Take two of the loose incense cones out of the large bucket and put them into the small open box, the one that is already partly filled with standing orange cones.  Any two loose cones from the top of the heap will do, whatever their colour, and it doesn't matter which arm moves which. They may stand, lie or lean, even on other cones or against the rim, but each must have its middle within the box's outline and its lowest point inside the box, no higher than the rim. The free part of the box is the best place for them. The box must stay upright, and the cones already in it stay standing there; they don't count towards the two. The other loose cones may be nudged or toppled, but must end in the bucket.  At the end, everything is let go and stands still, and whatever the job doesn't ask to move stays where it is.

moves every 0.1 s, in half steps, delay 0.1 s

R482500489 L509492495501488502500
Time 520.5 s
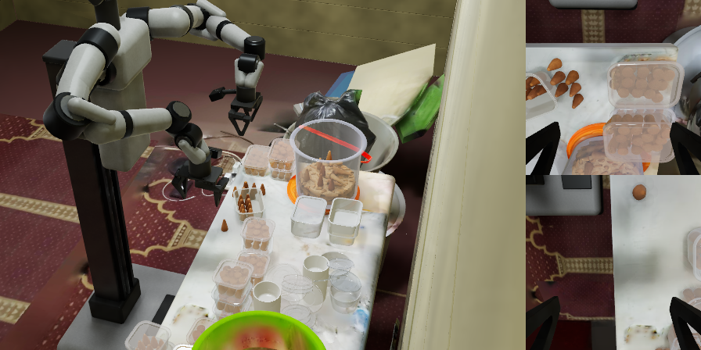C537 R460780591497600501595503469089e395690555 L489776674498600495529506595089e451721752

R465502475 L520484491499476504500
R455502470 L535472485500460508489e519468494
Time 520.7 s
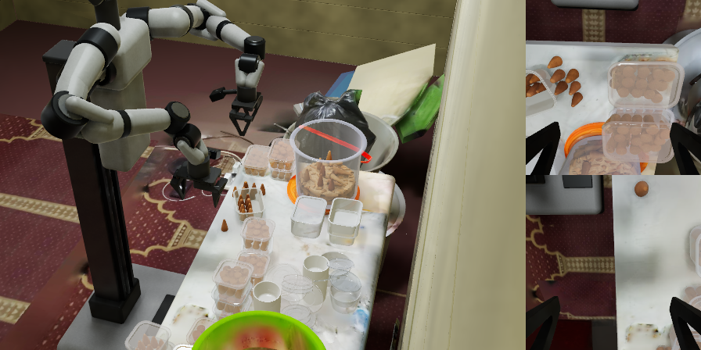C537 R456780589496600501595504469089e392688555 L490775673497600494522506597089e452720752

R459502471 L546466479500450508489e526462490
R478502482e481468512 L558458478500446506486
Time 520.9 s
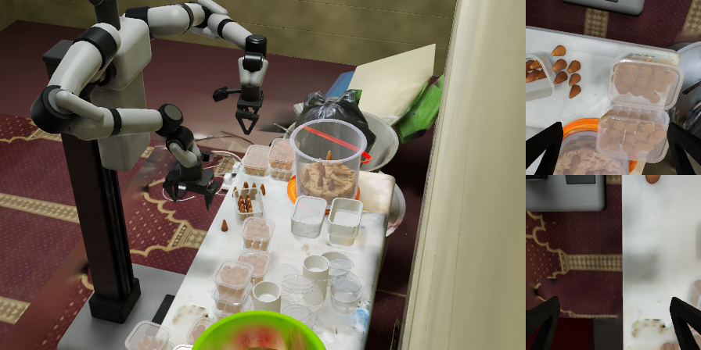C537 R452780586496600501595504468089e388685556 L493773671494600495504505600078e454717751

R494502494e501476510 L561458473499446509493
R514494498 L556468470498444513489
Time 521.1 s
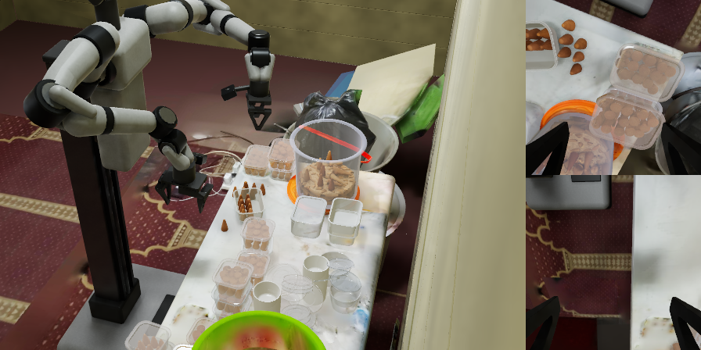C537 R448781586494600502595506468089e386683557 L500768669493600493483506598071e456717749

R518492496498498494500 L556470465497446511493e535484470
R506500500 L563470466499446511490e539476465
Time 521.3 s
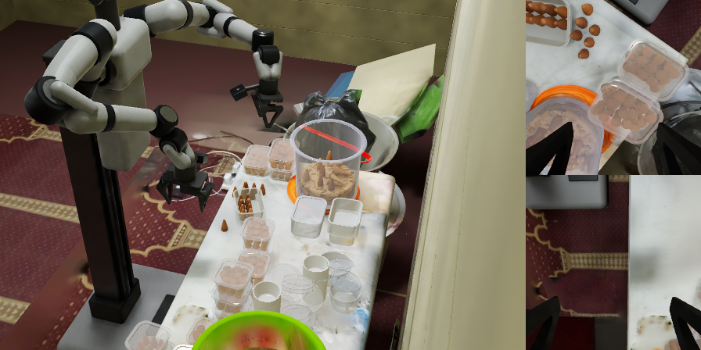C537 R451780586496600500595504469089e387682557 L505767667489599491464504593064e459716747

R504502499 L574466462499444509494
R504502499 L584468455498444507491
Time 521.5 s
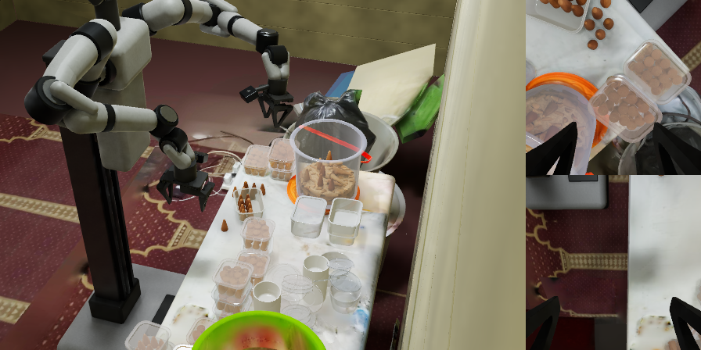C537 R451780586496600501595504469089e387682557 L513763664489599488445504583058e463716743

Re509486508 L577484453499448511494e547498437
Re509482508 L583490451499446511491e551486427
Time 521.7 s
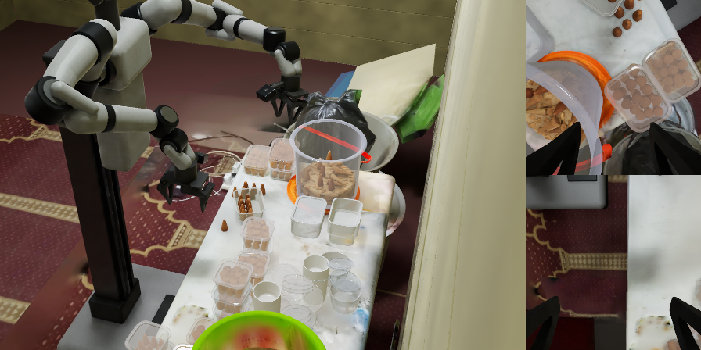C537 R451781586496600501595504468089e387681557 L520763660486598486430500571052e467716737

R506494498 L595484449499446509495
R508494500 L600480443497448505490
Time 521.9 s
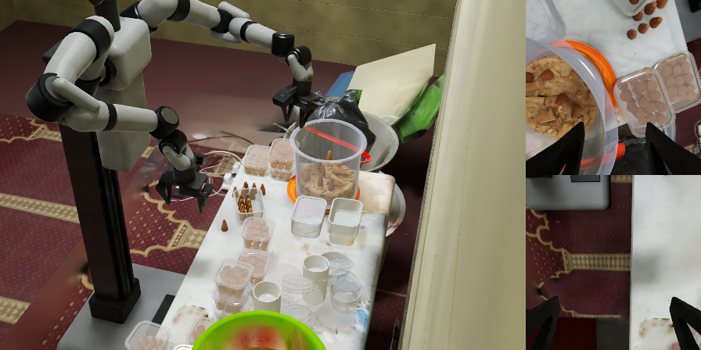C537 R451780586496600501595504469089e388680558 L530762656486598483416497555047e472716729

R496504501 L586490441499450509493e545478404
R497502499 L561494454499462509500e534466422
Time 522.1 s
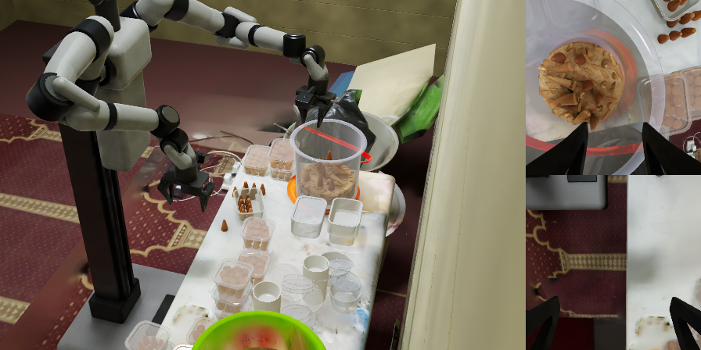C537 R451780586497600501595504469089e388680558 L539762652485597481408493538039e476715721

L549486462499472503500
Re506488506 L526486475497488499500
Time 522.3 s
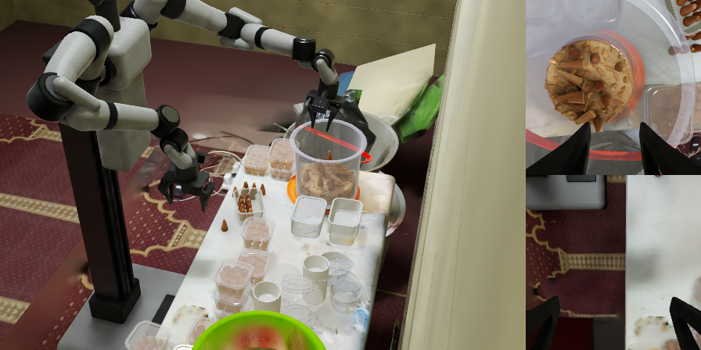C537 R452780586497600500595503469089e388680558 L544761649485597479404492528039e478712715

Re506488506 L510496486
R504498499 L505498496
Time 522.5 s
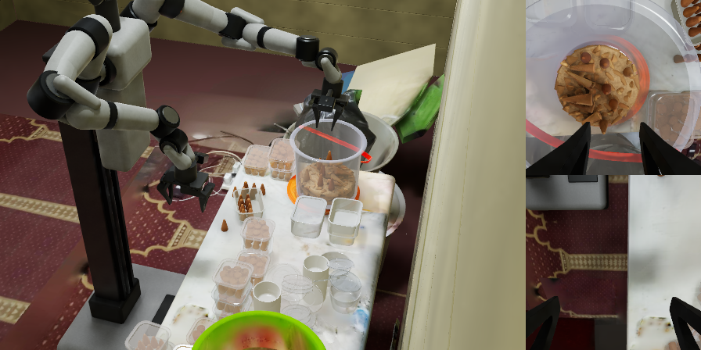C537 R450780586496600501595504469089e389679559 L545760647486597478404492527039e479712713

R504498499 L504498499
L504498499
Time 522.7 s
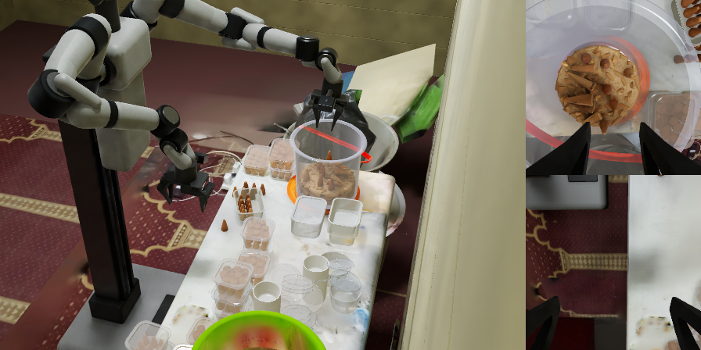C537 R451780586496600501595504469089e389679559 L545760647486597478404492527039e479712713

L504498499
L504498499
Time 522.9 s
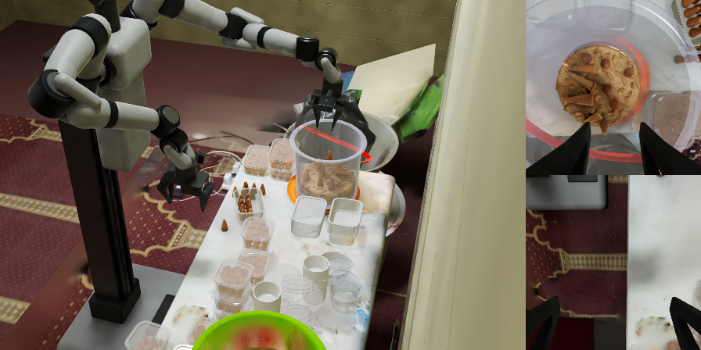C537 R451780586497600501595503469089e389679559 L545760647486597478404493527039e479712713

hold
hold
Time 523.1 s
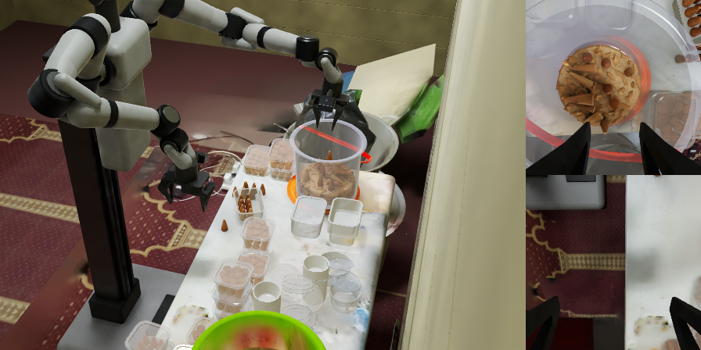C537 R451780586497600500595503469089e389678559 L545760648487597478404493527039e479712713

hold
hold
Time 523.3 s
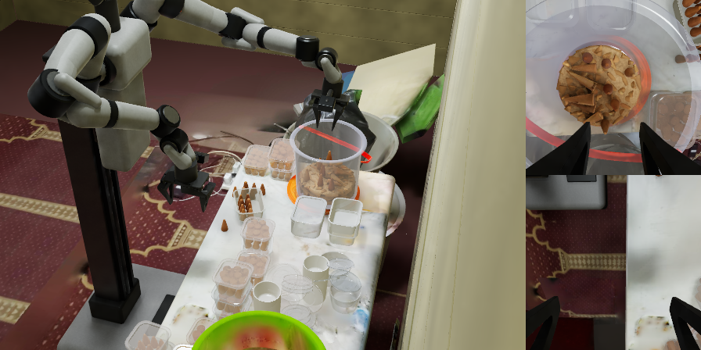C537 R451780586497600501595503469089e389678559 L545760647487597478404493527039e479712713

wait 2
L501522504502504499492
L502544506506508498492
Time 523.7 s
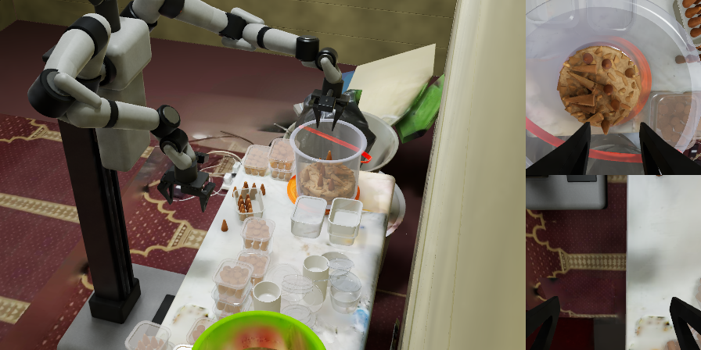C537 R451780586497600501595503469089e389678559 L546760647488597479404494528036e479712712

L500580506508514500495
L497606505511518501500e501508477
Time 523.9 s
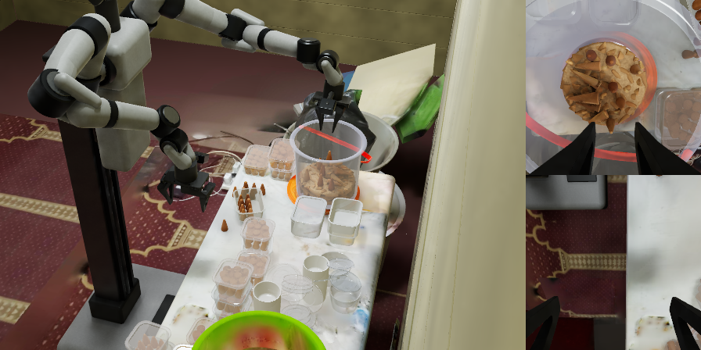C537 R451780586497600501595503469089e389678559 L548765648489598481405496532031e479713711

L490618501509516503500e502510472
L491602499505510503500
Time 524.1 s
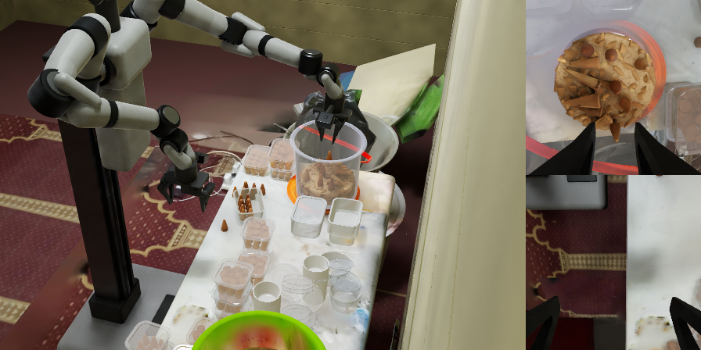C537 R451780586497600501595503469089e389678559 L546780649486598487407492537031e479715708

L498568494
L494554495
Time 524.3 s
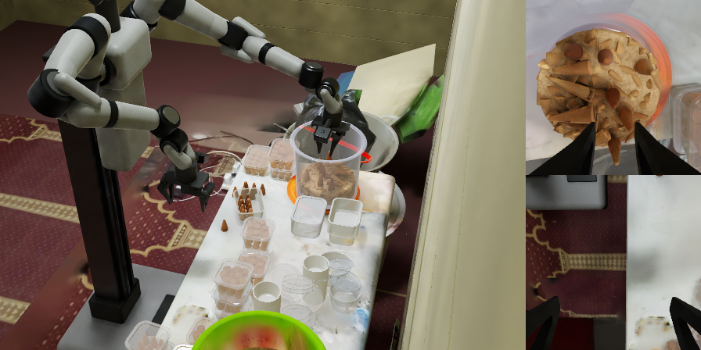C537 R451780586497600501595503469089e389678559 L547786649487598487408493539031e479717706

L495530497
L496514501
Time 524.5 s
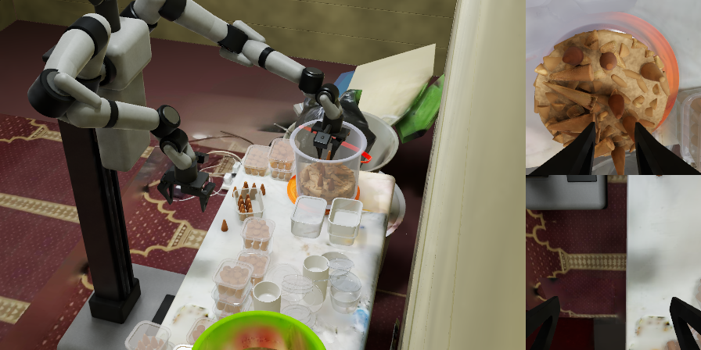C537 R451780586497600501595503469089e389678559 L547789649487598487408493539031e479718705

hold
hold
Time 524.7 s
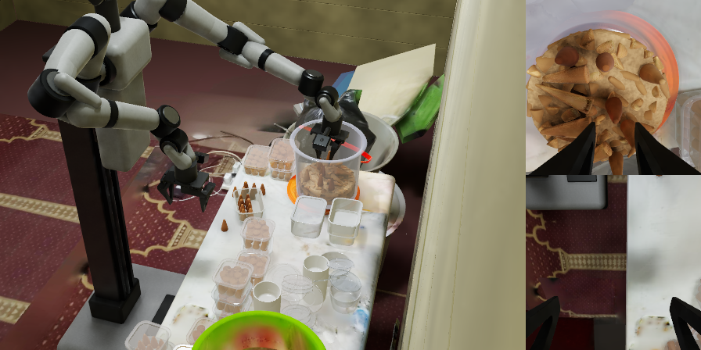C537 R451780586497600501595503469089e389678559 L546790649487598487408493539031e479719705

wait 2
L499516503
L497534503
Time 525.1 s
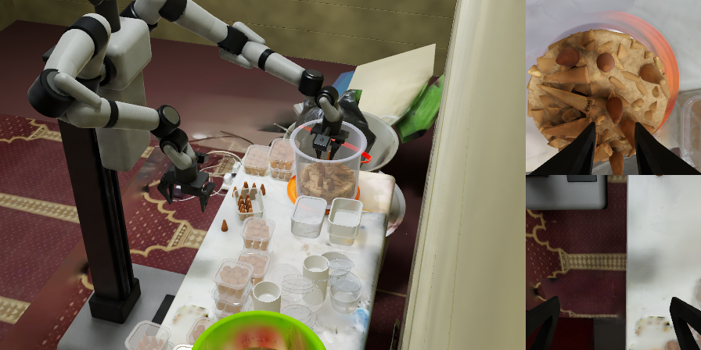C537 R451780586497600501595503469089e389678559 L547790649487598487408493539031e479719705

L497542503
L492544502
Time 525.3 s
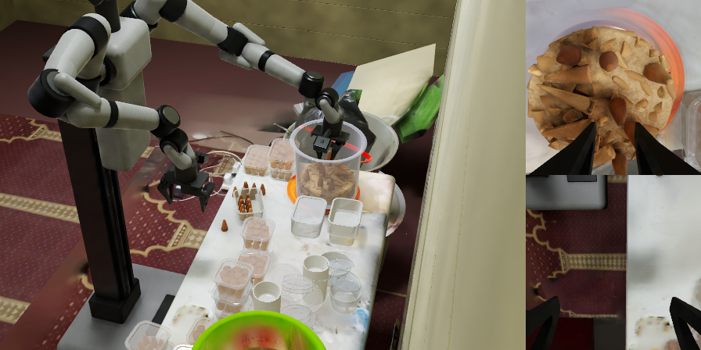C537 R451780586497600501595503469089e389678559 L547794649487598487408493539031e479720704

L496524499501500502468
L497508499500500500468
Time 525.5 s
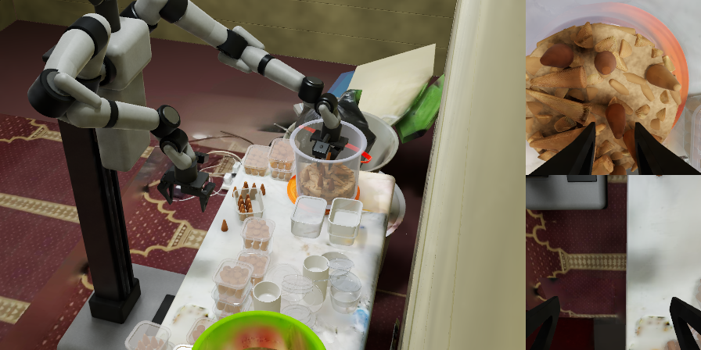C537 R451780586497600501595503469089e389678559 L546797649487598487408492539018e479721703

L499500498498500501482
L500500500498500501490
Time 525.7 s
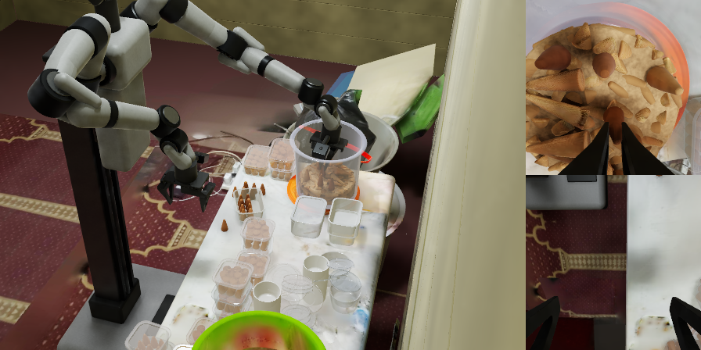C537 R451780586497600501595503469089e389678559 L546797649487598487408493539010e479722703

L500500500500500500490
L498500501500500500490
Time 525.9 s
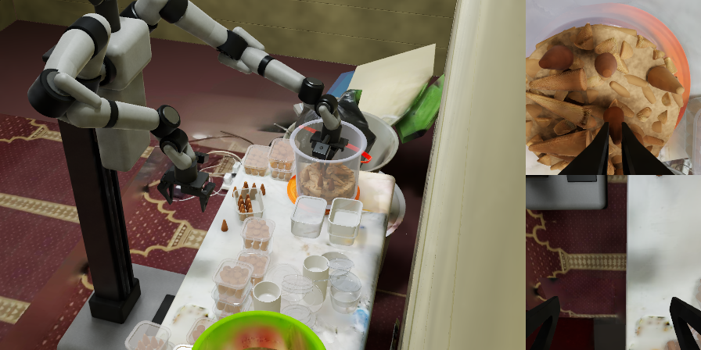C537 R451780586497600501595503469089e389678559 L547797649487598487408493539010e479722703

L498472501
L498444501
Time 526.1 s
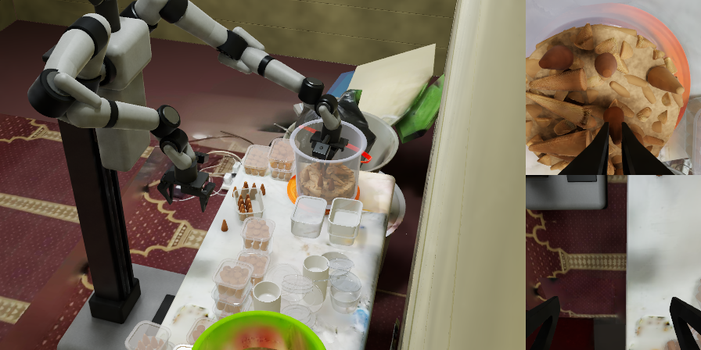C537 R451780586497600501595503469089e389678559 L546796648487598486408494539010e479721704

L497406503
L504374511e510424531
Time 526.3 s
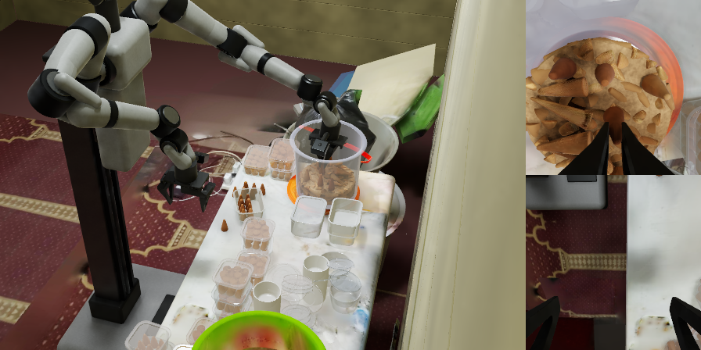C537 R451780586497600501595503469089e389678559 L545789647486598485409493540010e479718706

L502358508e507410529
L499354504
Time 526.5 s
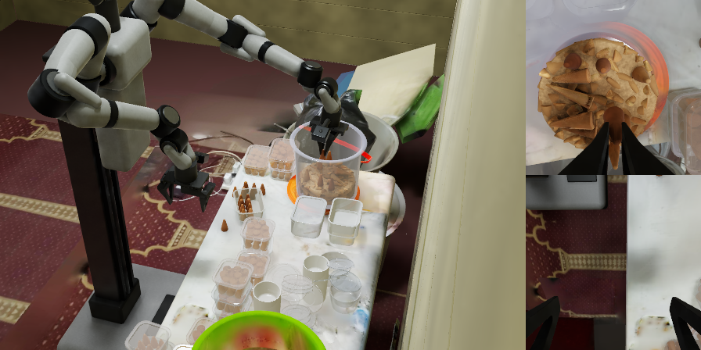C537 R451780586497600501595503469089e389678559 L545775647486598486408493540010e480711709

L458384492502510499490
L414418481504518501490
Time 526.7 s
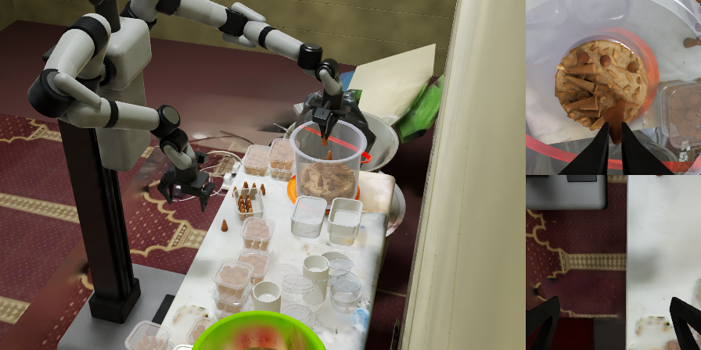C537 R451780586497600501595503469089e389678559 L544761646489598485409496542010e479704712

L382464472504522501490e482444541
L374496473504522501490e481452533
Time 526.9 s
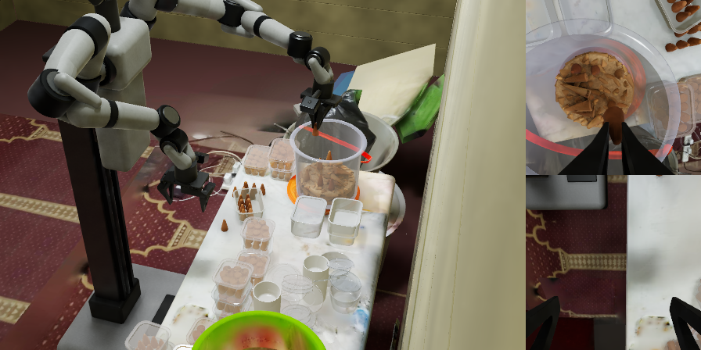C537 R451780586497600501595503469089e389678559 L531757642486598488414494550010e478699716

L383518474504528499490
L388526470503536497490
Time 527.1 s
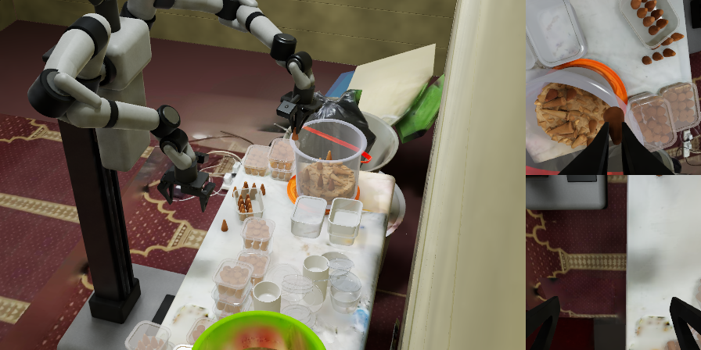C537 R451780586497600501595503469089e389678559 L519759639485598491419493558010e477696718

L404562474503548497490
L423588482505556496490
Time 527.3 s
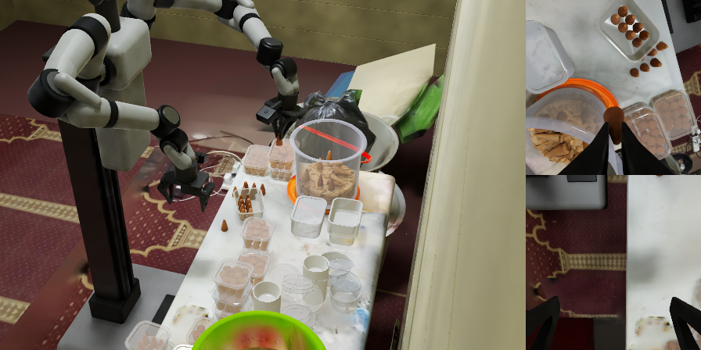C537 R451780586497600501595503469089e389678559 L507763635485599494430494571010e476697719

L448604489505558496490
L451616492506560498490
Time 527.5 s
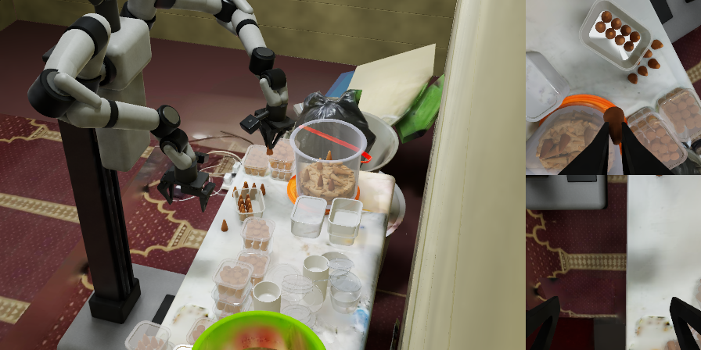C537 R451780586497600501595503469089e389678559 L503773636487599499445494583010e476700718

L458614486504560499490e508544464
L460608487506558498490e506544458
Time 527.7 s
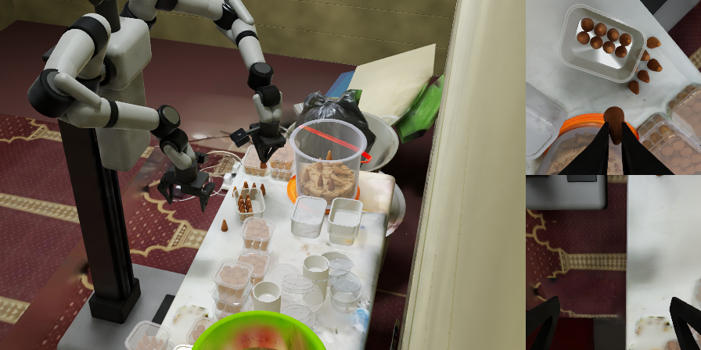C537 R451780586497600501595503469089e389678559 L499785634488599503464493593010e477705715

L469584489504544499490
L473562488502532499490
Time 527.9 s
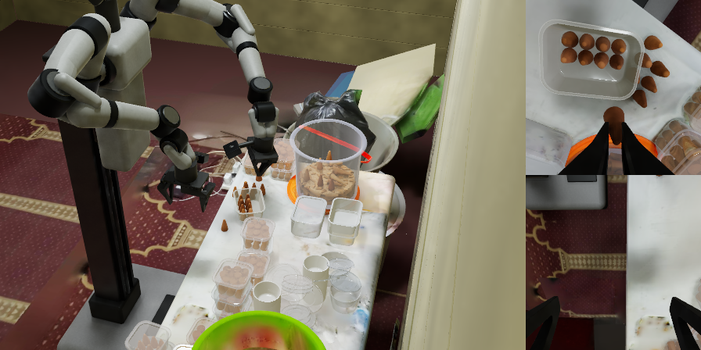C537 R451780586497600501595503469089e389678559 L496794633489599507480491598010e477709712

L486532496502516499490
L493512498
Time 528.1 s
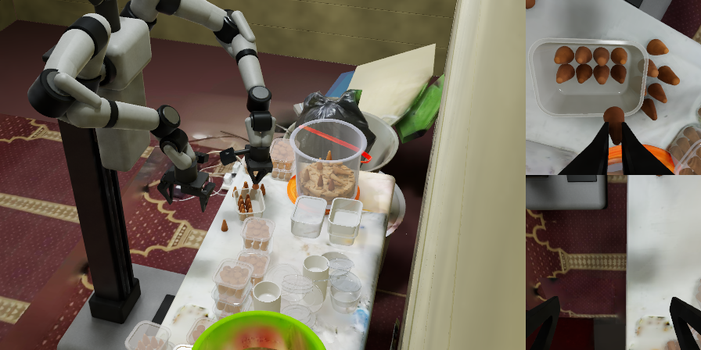C537 R451780586497600501595503469089e389678559 L495797633490599508487491599010e477711710

hold
hold
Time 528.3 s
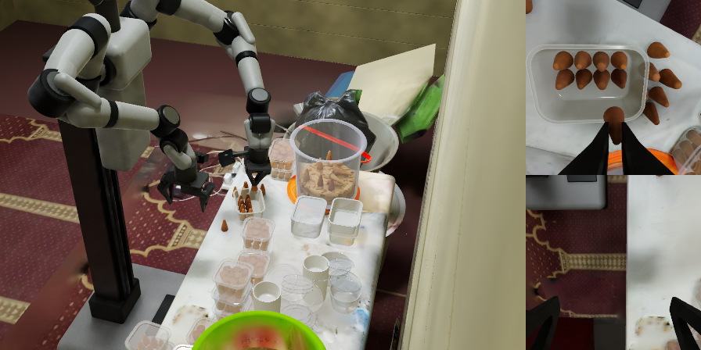C537 R451780586497600501595503469089e389678559 L495798632490599508487491599010e477711710

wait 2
L500516500
L500528500
L496542501
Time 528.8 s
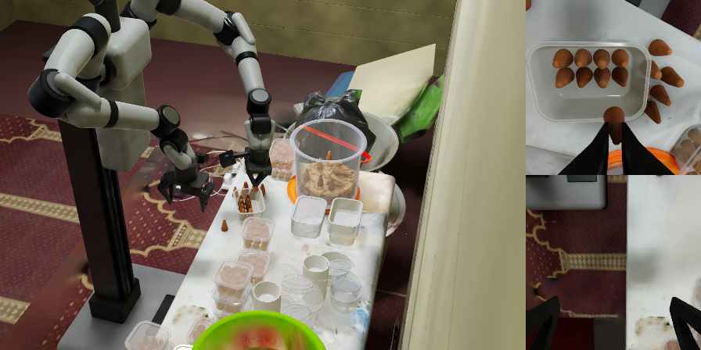C537 R451780586497600501595503469089e389678559 L496799632491599508487491599010e477712709

L492548500
L494548500
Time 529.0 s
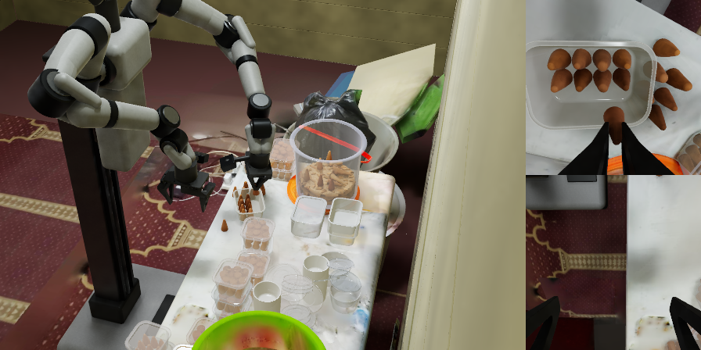C537 R451780586497600501595503469089e389678559 L496804633491599508487491599010e477714708

L494546500
L493538498
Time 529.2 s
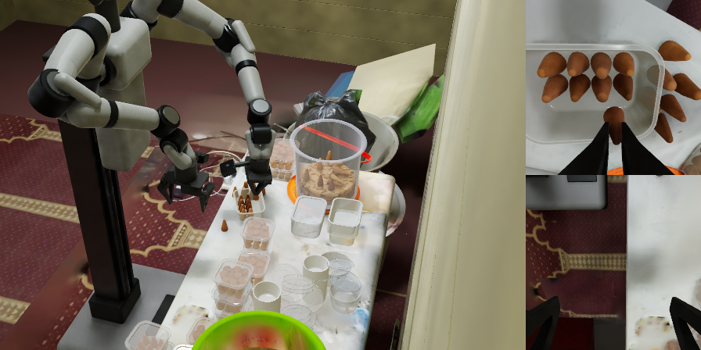C537 R451780586497600501595503469089e389678559 L496808633491599508487491599010e477717707

L494534500
L496518499500502500514
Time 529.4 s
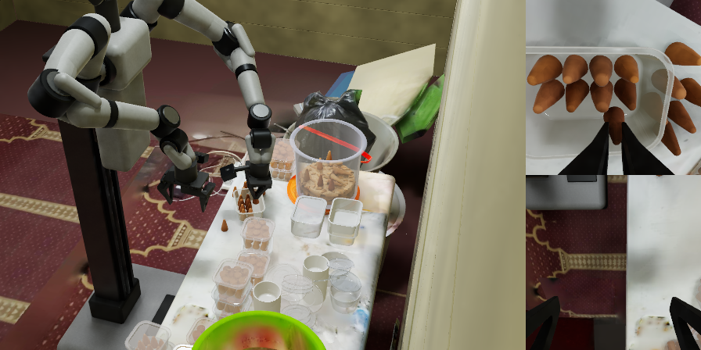C537 R451780586497600501595503469089e389678559 L495811633491599508487491599010e477719706

L496508499500502500506
hold
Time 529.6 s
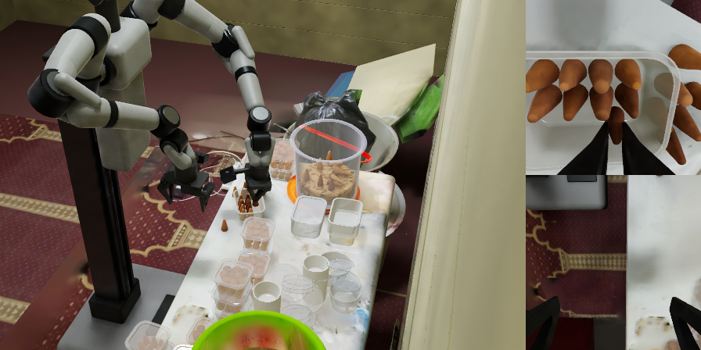C537 R451780586497600501595503469089e389678559 L495812633491599508487490599018e476719705

hold
hold
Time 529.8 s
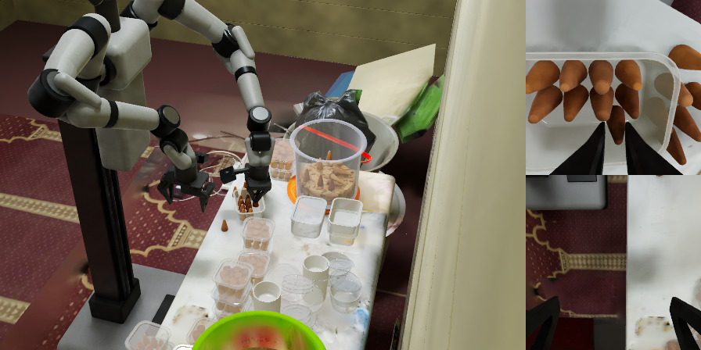C537 R451780586497600501595503469089e389678559 L495812633491599508487490599016e476719705

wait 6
L500474500
L500446500
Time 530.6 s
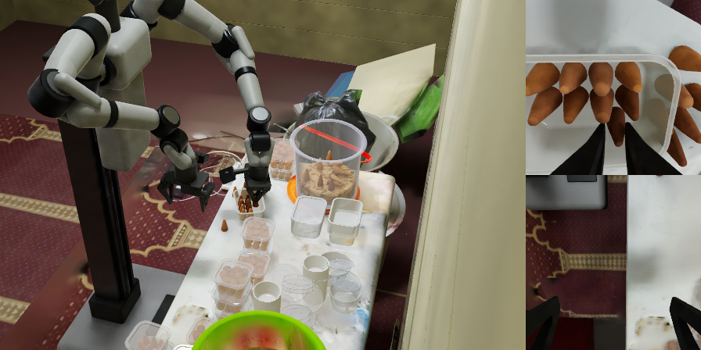C537 R451780586497600501595503469089e389678559 L494812632491599508488491599016e476719706

L505410503502482499500
L526388515508464493500
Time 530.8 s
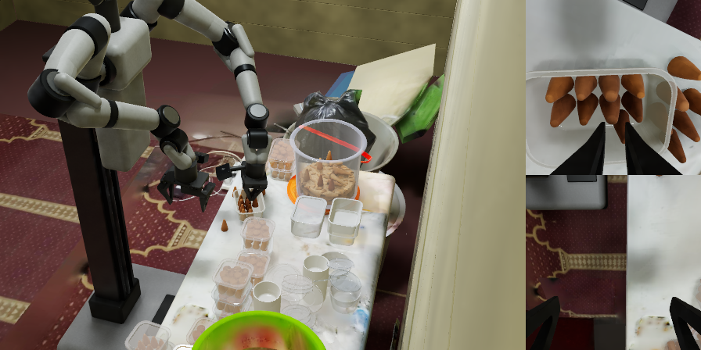C537 R451780586497600501595503469089e389678559 L492804630489599506486492599016e477715708

L532400521510450491504
L530418516510444491500
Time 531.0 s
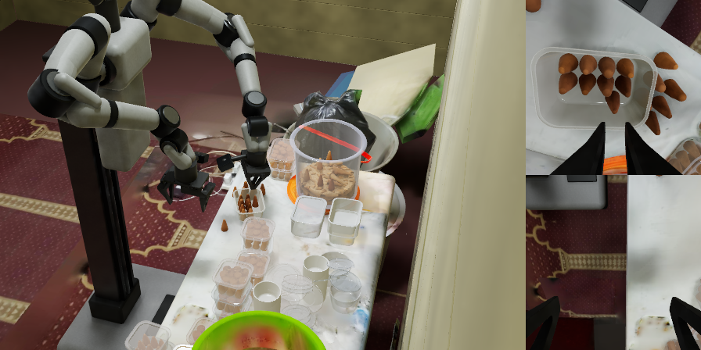C537 R451780586497600501595503469089e389678559 L495794632491599508469490595017e477710710

L526430517508440493506
L521430514509440495500
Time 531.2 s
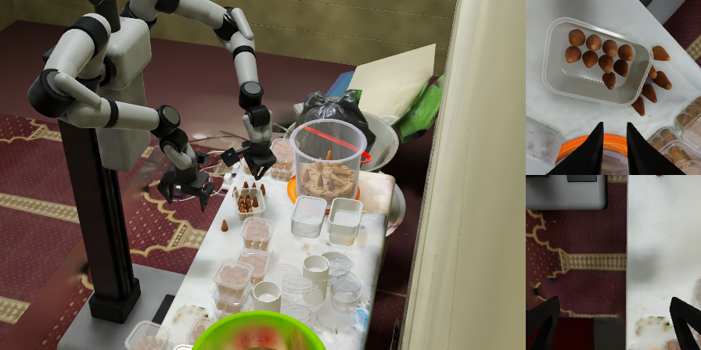C537 R451780586497600501595503469089e389678559 L497789633492599509450488586020e478707711

L525426513508440493505
L523426512508442493500
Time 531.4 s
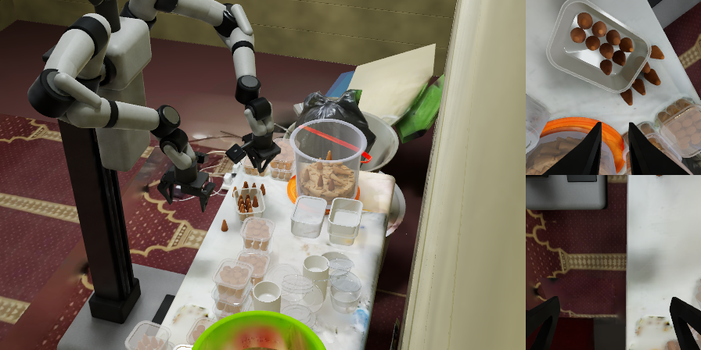C537 R451780586497600501595503469089e389678559 L500782635492599511433487573023e478704711

L522428510508442493509
L522430510508442493508e504444472
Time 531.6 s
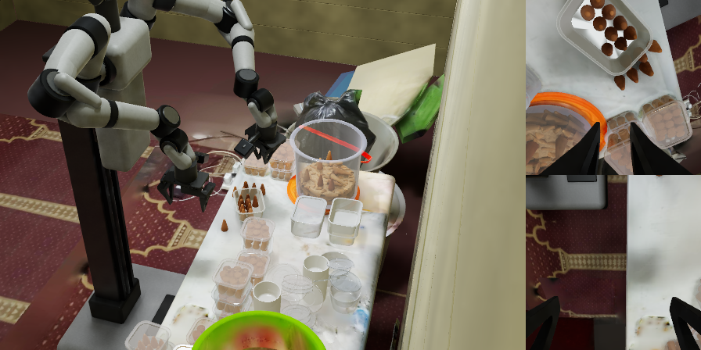C537 R451780586497600501595503469089e389678559 L502777637493599513418487556027e478701709

L530430507506442494500e502438468
L547432517508442491500
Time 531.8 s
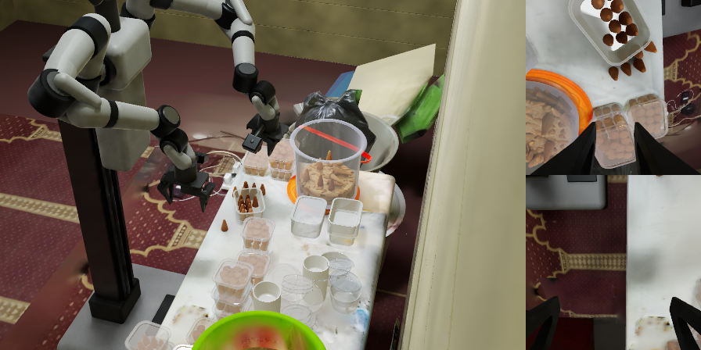C537 R451780586497600501595503469089e389678559 L504770638491599514409486539031e478696706

L575446533506444492500
L593454542505448494500
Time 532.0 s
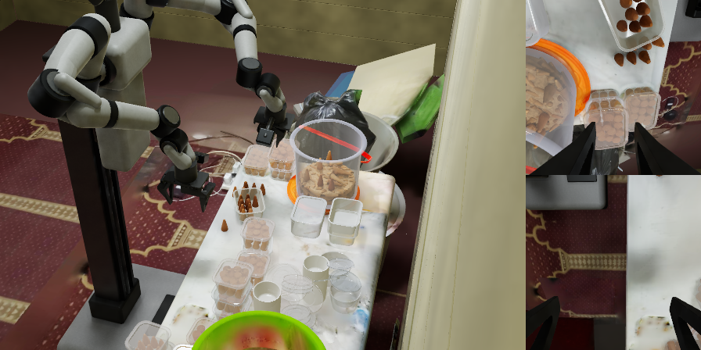C537 R451780586497600501595503469089e389678559 L511765641492599515403489521031e479692704

L606468550505458496500e497466478
L609482554503468497500e499474471
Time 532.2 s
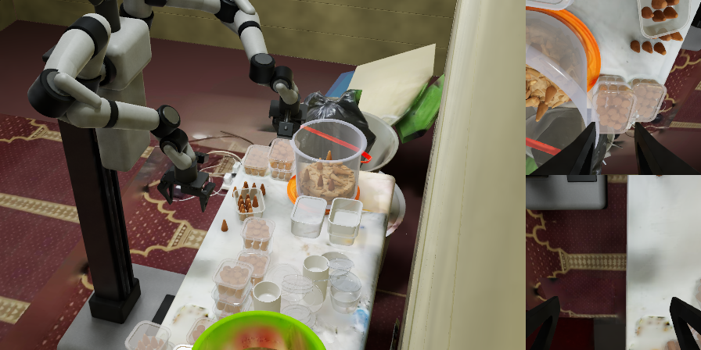C537 R451780586497600501595503469089e389678559 L522763647490598516401490504031e478690702

L609496547501474496500
L605512547501474497500
